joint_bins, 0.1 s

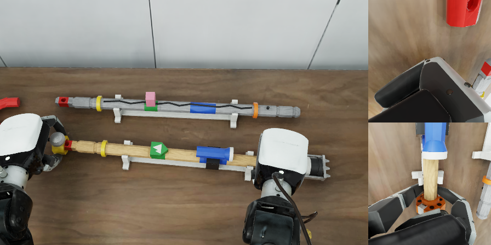R joints -20 13 0 -12 -115 11 51, 480 -141 29, 15 -2 -99, 99 -7 15, 21, tips -2 136 179, -6 174 176, -16 123 109, -30 128 112, -51 130 118. L joints -21 7 19 -4 74 -2 -43, 511 261 32, 17 -39 -91, 97 -8 22, 35, tips 48 133 168, 45 187 164, 39 129 100, 54 130 101, 76 130 103. Camera 150 8 844, 46 0 -89, 1 -100 0

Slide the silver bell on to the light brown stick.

128 128 128 128 128 128 128 0 128 128 128 128 128 128 128 128 128 128 128 128 128 128 128 128 128 127 128 128 127 128 0 128 128 128 128 128 128 128 128 128 128 128 128 128 128 128
